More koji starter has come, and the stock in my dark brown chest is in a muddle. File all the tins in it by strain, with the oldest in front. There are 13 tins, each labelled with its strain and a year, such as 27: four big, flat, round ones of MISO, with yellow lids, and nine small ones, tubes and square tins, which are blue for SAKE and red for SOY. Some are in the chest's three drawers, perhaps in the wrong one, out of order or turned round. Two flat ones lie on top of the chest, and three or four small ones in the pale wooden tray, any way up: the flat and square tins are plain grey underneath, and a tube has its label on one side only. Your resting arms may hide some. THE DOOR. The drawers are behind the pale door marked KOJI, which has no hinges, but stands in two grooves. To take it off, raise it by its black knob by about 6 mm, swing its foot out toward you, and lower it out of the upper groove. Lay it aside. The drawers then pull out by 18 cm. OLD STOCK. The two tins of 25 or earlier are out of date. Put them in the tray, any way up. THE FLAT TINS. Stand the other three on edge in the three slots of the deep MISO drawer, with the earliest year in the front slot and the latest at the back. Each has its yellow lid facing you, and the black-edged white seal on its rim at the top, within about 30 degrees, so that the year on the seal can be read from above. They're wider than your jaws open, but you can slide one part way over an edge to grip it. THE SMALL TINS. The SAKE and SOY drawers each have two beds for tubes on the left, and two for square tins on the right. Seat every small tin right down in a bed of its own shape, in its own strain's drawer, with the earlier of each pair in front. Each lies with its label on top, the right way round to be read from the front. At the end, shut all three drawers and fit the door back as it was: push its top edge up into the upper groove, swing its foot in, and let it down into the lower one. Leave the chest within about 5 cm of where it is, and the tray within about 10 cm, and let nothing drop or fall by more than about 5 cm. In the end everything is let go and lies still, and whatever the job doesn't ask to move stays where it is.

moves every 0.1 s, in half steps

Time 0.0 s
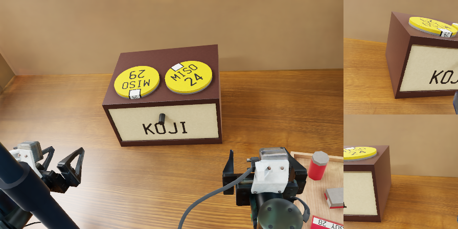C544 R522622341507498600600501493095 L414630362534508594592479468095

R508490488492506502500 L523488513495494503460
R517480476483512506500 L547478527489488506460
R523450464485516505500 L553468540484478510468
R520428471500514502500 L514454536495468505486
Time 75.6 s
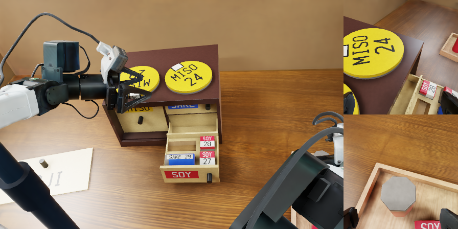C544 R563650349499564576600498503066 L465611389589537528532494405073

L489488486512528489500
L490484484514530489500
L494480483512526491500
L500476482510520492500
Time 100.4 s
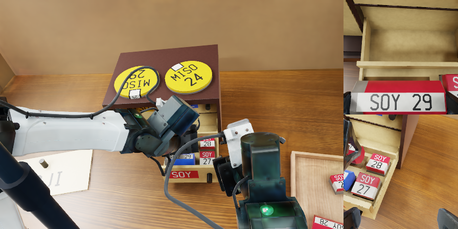C544 R512634349491551585598489517062 L479651378514576564599490490075

L494500501
L500498500
hold
L502496500
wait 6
R513506493494512509500
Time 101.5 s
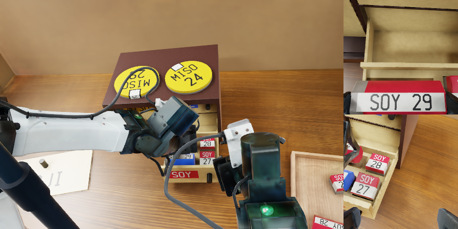C544 R513634348491552585598490517062 L478652378513575564599491491075

R526512486488522519500
R537512484483532528500
R537510484484536532500
R536508484487538534500
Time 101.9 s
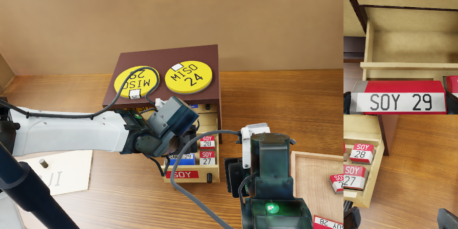C544 R519637345499560580600502500062 L478652378513575564599491491075

R535510482487540535500
R535512482487540535500
R535510482487540535500
R533510483487540534500
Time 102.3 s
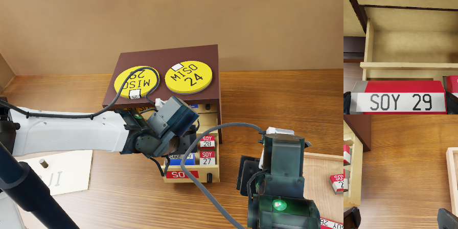C544 R526638341507566574596516476062 L478652378513575564599491491075

R532512485487540535500
R530516486489540535500
R529516484489540535500
R529516482489540535500
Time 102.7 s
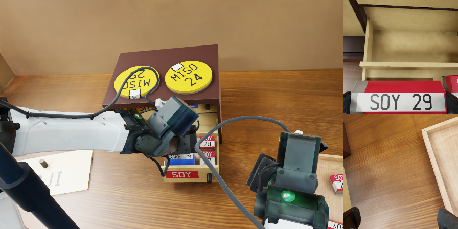C544 R533641337513573567584528453062 L478652378513576564599491490075

R529516484489540533500
R530516486491542533500
R529516484491542533500
R529516484491542533500
